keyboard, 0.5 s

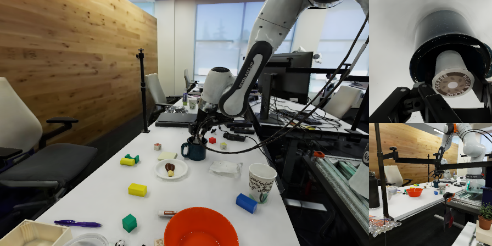R 70 349 804, -19 94 29, -84 -1 -54, 51. Camera 460, 0 33 95, 100 -1 0

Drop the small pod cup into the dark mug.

> x35
